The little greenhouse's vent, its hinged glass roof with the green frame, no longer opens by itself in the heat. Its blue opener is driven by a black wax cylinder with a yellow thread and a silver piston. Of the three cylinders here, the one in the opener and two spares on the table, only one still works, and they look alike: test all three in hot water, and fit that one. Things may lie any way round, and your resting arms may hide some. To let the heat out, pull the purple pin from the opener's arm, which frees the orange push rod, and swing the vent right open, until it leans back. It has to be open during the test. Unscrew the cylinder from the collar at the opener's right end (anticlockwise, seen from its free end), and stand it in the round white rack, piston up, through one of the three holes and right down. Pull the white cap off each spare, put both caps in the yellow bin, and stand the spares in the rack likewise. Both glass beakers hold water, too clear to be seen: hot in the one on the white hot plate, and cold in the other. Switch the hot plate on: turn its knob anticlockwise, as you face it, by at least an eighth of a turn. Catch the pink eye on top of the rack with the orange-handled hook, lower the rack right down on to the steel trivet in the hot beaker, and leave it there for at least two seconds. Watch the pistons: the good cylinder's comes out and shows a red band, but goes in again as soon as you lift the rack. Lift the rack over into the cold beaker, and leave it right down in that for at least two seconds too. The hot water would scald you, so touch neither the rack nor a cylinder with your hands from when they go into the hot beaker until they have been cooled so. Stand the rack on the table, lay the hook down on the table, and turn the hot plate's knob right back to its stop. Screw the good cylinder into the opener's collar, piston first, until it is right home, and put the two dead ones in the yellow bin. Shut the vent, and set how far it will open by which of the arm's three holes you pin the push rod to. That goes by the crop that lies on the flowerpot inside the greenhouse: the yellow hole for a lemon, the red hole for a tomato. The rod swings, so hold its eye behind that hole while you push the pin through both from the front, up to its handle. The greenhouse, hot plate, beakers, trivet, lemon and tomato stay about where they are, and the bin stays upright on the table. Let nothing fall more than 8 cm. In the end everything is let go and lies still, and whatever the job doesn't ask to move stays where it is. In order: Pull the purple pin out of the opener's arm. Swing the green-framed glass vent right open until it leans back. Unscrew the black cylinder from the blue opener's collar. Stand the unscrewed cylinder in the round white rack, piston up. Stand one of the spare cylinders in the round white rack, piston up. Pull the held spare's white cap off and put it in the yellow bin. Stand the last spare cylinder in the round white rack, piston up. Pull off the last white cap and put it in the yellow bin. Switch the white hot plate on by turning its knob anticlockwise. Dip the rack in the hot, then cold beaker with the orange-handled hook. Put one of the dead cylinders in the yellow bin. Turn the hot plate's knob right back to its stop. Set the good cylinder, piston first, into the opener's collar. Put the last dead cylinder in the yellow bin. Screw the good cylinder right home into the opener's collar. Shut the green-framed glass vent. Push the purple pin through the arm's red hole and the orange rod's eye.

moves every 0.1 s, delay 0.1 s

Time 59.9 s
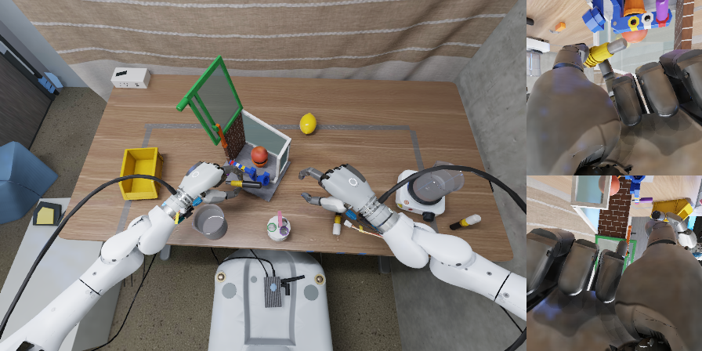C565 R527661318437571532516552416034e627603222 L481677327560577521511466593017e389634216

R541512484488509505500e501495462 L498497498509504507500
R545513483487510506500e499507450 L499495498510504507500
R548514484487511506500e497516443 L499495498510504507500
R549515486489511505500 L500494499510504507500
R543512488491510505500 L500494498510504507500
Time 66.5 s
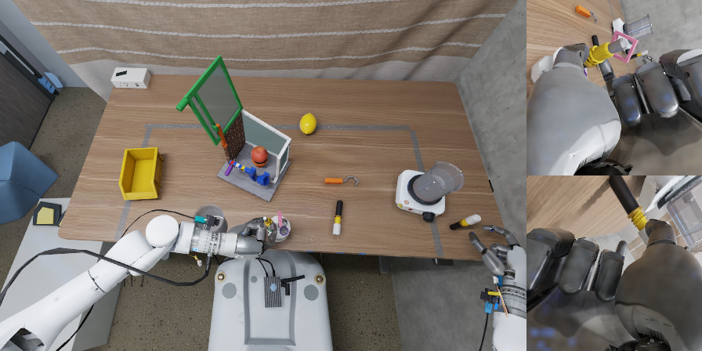C565 R655692295466548581408501461034e609629179 L501682300554527580584483448017e387630223

L504511500499500508500
L505516499498500513500
L503520498498500513500
L500523497498500511500
L496524496497499508500
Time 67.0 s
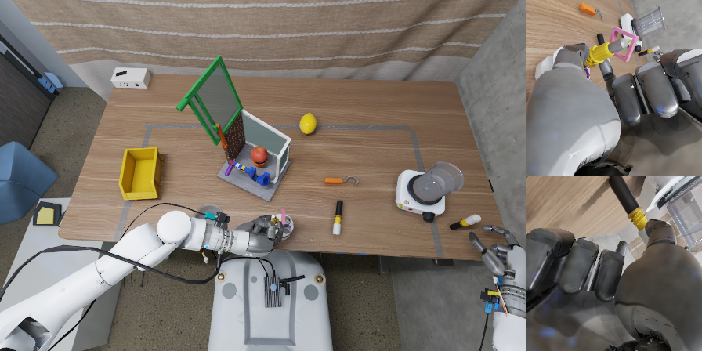C565 R655693295466548581408501461034e609629179 L506682301552531580585494447017e388630229

L492527495496499506500
L491531495496499505500
L490533494495499505500
L489536493495498505500
L489538493495498505500
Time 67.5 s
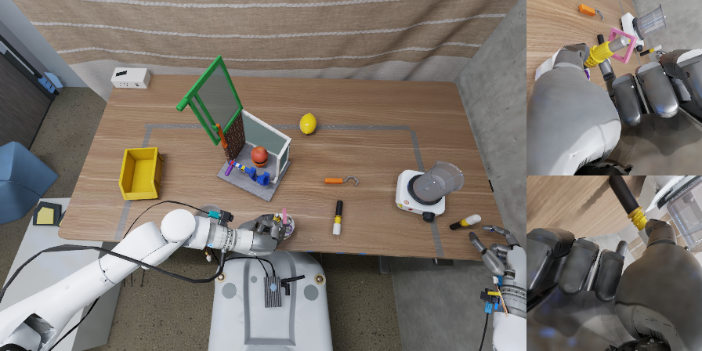C565 R655693295466548581408501461034e609629179 L507682302552531580585496447017e389631230

L489538492495498506514e501501500
L489538492494499506511e501501501
L488538492494499506500
L500500500500500500500
L500500500500500500500
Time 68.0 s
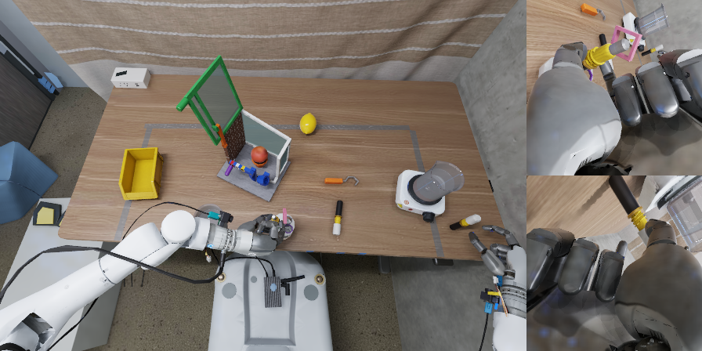C565 R655693295466548581408501461034e609629179 L507682302552530580585496447022e388630230

L496514500
L498509499
hold
hold
hold
L500500500500500500486
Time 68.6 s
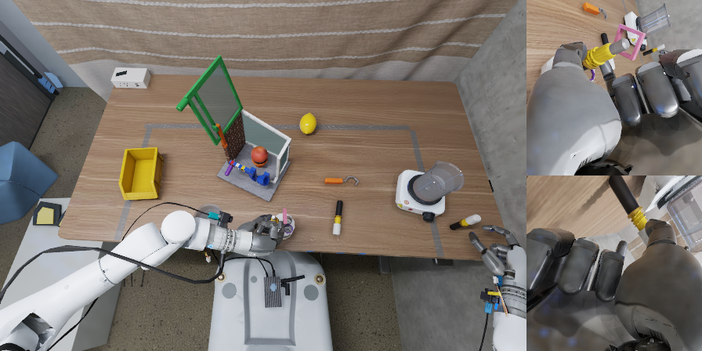C565 R655693295466548581408501461034e609629179 L506684302551532580585497447022e388630230

L500500500500500500486
L500500500500500500491
L500500500500500500492
L500500500500500500492
L500500501497500500490
